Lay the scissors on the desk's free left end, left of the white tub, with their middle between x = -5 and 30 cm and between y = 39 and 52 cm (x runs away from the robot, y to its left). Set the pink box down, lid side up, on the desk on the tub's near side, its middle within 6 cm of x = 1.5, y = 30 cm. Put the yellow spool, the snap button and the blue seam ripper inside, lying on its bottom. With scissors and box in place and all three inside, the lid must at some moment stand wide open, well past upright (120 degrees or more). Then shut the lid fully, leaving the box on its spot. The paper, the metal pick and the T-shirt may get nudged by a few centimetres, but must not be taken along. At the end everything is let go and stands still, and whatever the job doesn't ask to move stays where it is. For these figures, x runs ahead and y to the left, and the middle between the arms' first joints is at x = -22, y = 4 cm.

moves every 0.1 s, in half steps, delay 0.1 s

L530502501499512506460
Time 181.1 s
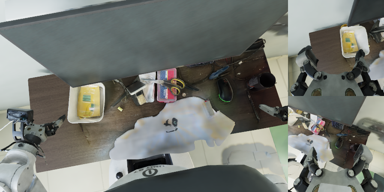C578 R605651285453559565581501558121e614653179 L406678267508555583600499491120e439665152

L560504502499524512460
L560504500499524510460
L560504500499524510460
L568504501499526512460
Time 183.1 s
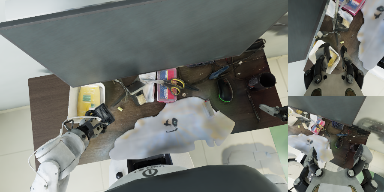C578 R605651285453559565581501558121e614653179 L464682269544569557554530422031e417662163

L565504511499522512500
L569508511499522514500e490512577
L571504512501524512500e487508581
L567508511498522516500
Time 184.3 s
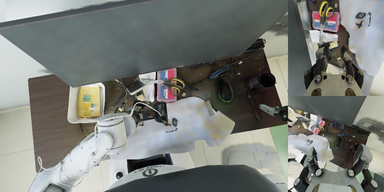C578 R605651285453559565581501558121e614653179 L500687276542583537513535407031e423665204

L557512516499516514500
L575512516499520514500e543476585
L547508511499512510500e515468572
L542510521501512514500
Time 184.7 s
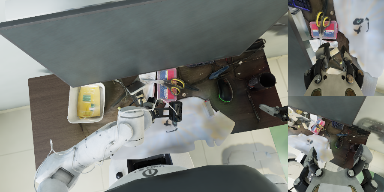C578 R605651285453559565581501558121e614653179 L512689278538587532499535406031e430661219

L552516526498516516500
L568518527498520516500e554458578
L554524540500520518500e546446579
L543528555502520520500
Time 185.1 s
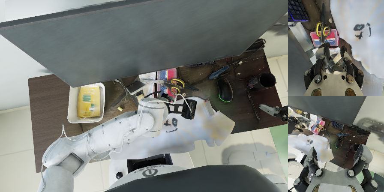C578 R605651285453559565581501558121e614653179 L522692283533591526486533407031e436655230

L535528554500518518500
L523516533501510510500e526454543
L513514530501508508500e512450541
L506516535503510510500
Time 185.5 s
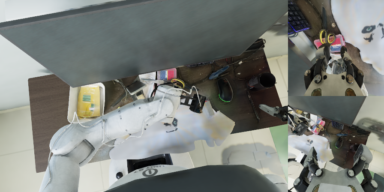C578 R605651285453559565581501558121e614653179 L529697292527593523472531409031e445646241

L509516533503510510500
L509512525501508508500
L508510521499506506500e513460526
L506508517e507458527
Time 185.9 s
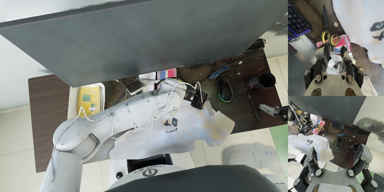C578 R605651285453559565581501558121e614653179 L531700296524595521465529411031e449641245

L498504520504502504500
L501504514502504504500
L503506510
L505504511502502504500
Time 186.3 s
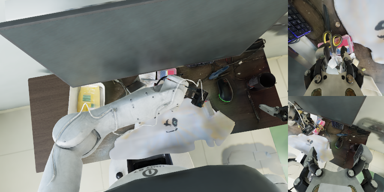C578 R605651285453559565581501558121e614653179 L532701299522595522462529412031e450635248

L505506511502504504500e511472513
L503502508e506468517
L495500510
L498500504
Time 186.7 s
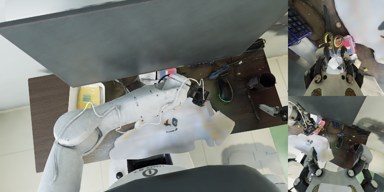C578 R605651285453559565581501558121e614653179 L532701301521595522460529413031e452632250

hold
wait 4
L507512513500502502500
L510522521499506506500
L508524523499506508500
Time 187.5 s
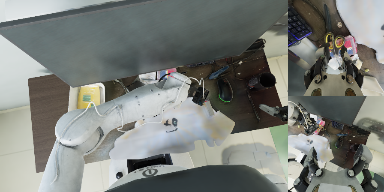C578 R605651285453559565581501558121e614653179 L533703302521595521459528413031e454632250

L506520519501504506500
L503516514e523478506
L501514506e515478508
L495512510
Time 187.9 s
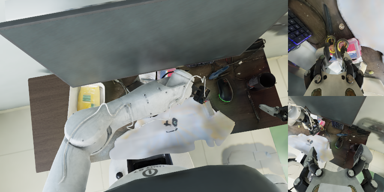C578 R605651285453559565581501558121e614653179 L535707306518596521456527414031e460629250

L498512504
L500512502
L500514500
L500514500
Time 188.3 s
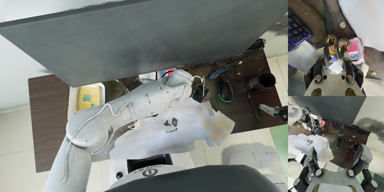C578 R605651285453559565581501558121e614653179 L534709306518596522456527415031e461628251

L500512500e510490503
L500508498e508488503
hold
hold
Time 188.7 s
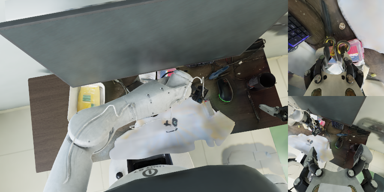C578 R605651285453559565581501558121e614653179 L534711306518596521456527415031e462627251

hold
hold
L502500500500502502469
L502500500500502502469
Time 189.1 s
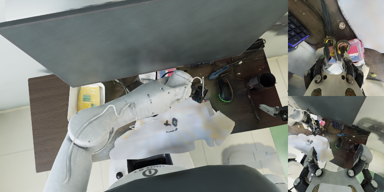C578 R605651285453559565581501558121e614653179 L534711306518596521456527415019e462627251

L500500500500500500481
L498500500500500500485
L500500500500500500485
L500500500500500500485
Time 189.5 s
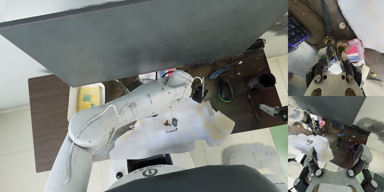C578 R605651285453559565581501558121e614653179 L534711306518596521455527415016e463627251

L521472496490504495490
L541444492481506490490
L550440481483504488490
L539460472487502491490
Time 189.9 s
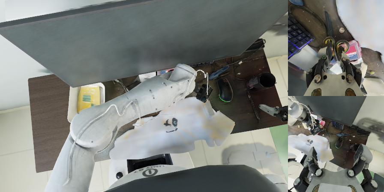C578 R605651285453559565581501558121e614653179 L541703304523597511454521413016e465624251

L530476467489504493490
L518484480494504495490e504480504
L514490481496502498490e501478506
L510492483
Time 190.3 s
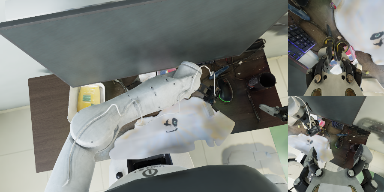C578 R605651285453559565581501558121e614653179 L545700299527596505454517413016e466622252

L514494479498502498490
L514494481
L510496485496500498490
L507496487
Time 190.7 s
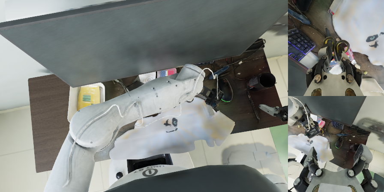C578 R605651285453559565581501558121e614653179 L547699296527596504453517413016e466620252

L507496489496502498490e502486504
L509496489e502484504
L503496494
L505498490
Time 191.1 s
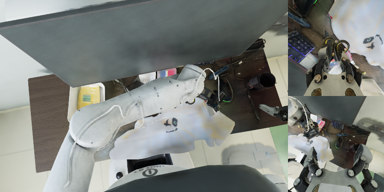C578 R605651285453559565581501558121e614653179 L548698294528596502453516413016e466619253

L503498492
hold
hold
hold
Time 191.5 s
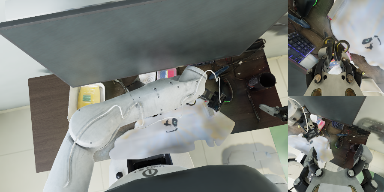C578 R605651285453559565581501558121e614653179 L548698293528596502452516413016e465619253

hold
L499494472500484500490
L496488443500468502490
L494484423498466500490
L490482423498466500490
L466486436498468500490
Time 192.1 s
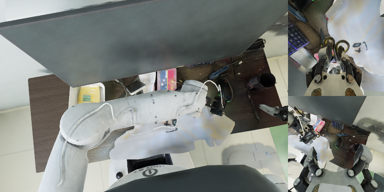C578 R605651285453559565581501558121e614653179 L546695281525596510477516404016e458620254

L452488445498470500490e442520498
L454494463498478500490e450514497
L455494469496484498490
L440494478496482500490
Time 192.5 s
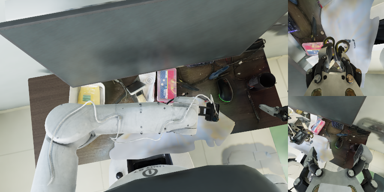C578 R605651285453559565581501558121e614653179 L536693272524596513494515401016e448622253

L427496482498480500490
L457498485498488498490
L455498487498490500490e458478500
L441496486498486500490e448472497
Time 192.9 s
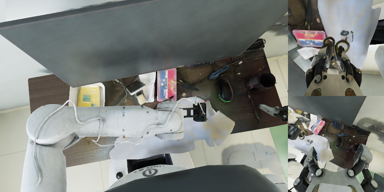C578 R605651285453559565581501558121e614653179 L526693269523597513505512401016e437622252

L425496490500482502490
L453498489498490500490
L453498487498490500490
L441496486498484500490e447478486
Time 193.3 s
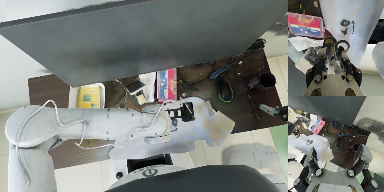C578 R605651285453559565581501558121e614653179 L514692267521597515515512402016e427618250

L427498486498482500490e438474481
L452498493500490500490
L451498489500490500490
L441496486498486500490
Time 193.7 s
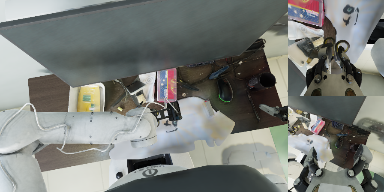C578 R605651285453559565581501558121e614653179 L503692265519597516524511404016e418615247

L427496486498482500490
L453498491498488500490
L453498489498488500490e464478478
L441496486498484500490e455476469
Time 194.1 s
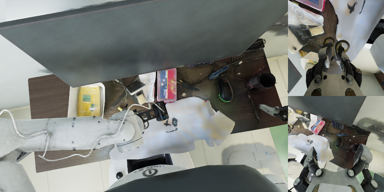C578 R605651285453559565581501558121e614653179 L491691262518597516535509407016e407613241

L425496488500482502490
L453498491500488500490
L453498491500488500490
L441496488498486500490
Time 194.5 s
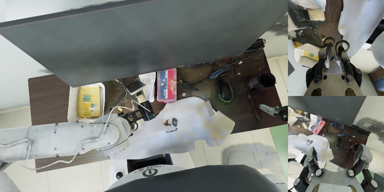C578 R605651285453559565581501558121e614653179 L480691260515597517544509410016e400610235

L427498486498482500490
L455498491498488500490
L452498493498488500490
L440498494500486500490
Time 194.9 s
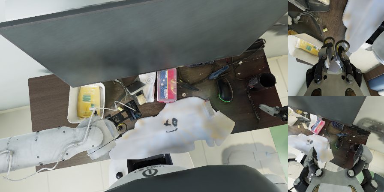C578 R605651285453559565581501558121e614653179 L468690258514598517553508416016e391608224

L424498492500482500490
L452498493498490500490
L452498497498490500490
L440498500498488500490
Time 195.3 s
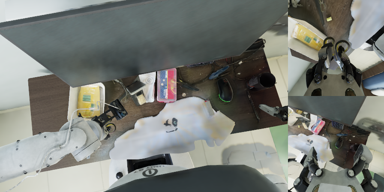C578 R605651285453559565581501558121e614653179 L458690256512598518560507421016e385607214

L426500500500482500490
L452500501500488500490
L451500503500490502490
L439500506498488500490
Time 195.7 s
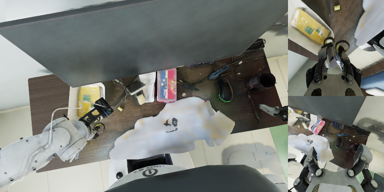C578 R605651285453559565581501558121e614653179 L445689256510598518568507427016e381604203

L423500508498484500490
L449500507500488500490
L451500511500490502490
L440502514500488502490
